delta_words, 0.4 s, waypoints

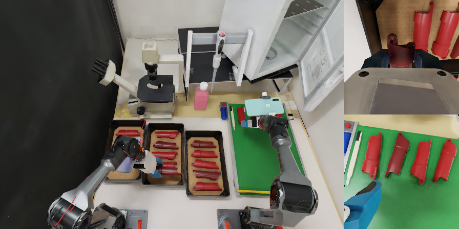R 365 877 524, 8 81 58, 99 -11 2, 45. L -72 911 310, 26 96 7, 5 -9 99, 36. Camera 1007, -2 83 56, 100 2 0

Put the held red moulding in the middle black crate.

R right 36 down 10 away 40 tipaway 2 cw 8 tipleft 4 open 1 L left 10 down 2 near 6 tipnear 1 ccw 1 tipleft 1 close 7
